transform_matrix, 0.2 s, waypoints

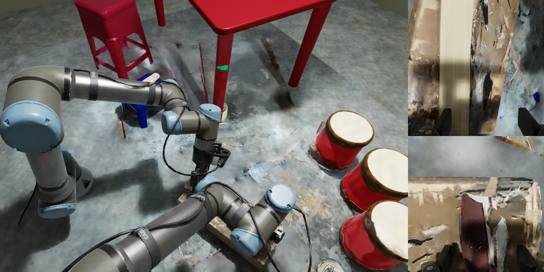R 548 -278 121, 0 0 -100, 41 -91 0, 76. L 441 -38 150, -35 -38 -85, -68 -52 52, 76. Camera 260 -400 1034, 29 51 -81, 87 -49 0
right matrix: 0.913 0.408 0.002 0.548 0.408 -0.913 0.000 -0.278 0.002 0.000 -1.000 0.121; gripper: 0.076
left matrix: 0.645 -0.677 -0.354 0.441 -0.761 -0.524 -0.383 -0.038 0.074 0.517 -0.853 0.150; gripper: 0.076

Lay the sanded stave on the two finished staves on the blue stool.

right matrix: 0.913 0.408 0.004 0.550 0.408 -0.913 0.001 -0.277 0.004 0.001 -1.000 0.134
left matrix: 0.631 -0.716 -0.300 0.446 -0.773 -0.545 -0.325 -0.041 0.069 0.436 -0.897 0.148
